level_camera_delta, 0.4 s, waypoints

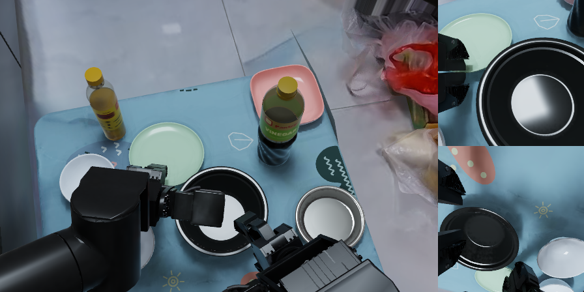R 52 827 215, -26 88 39, -47 -47 75, 34. L -106 886 335, 5 90 43, -12 43 -89, 3. Camera 921, 0 91 42, 100 0 0

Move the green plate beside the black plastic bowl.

R500500500500500500501 L498510498501500500497
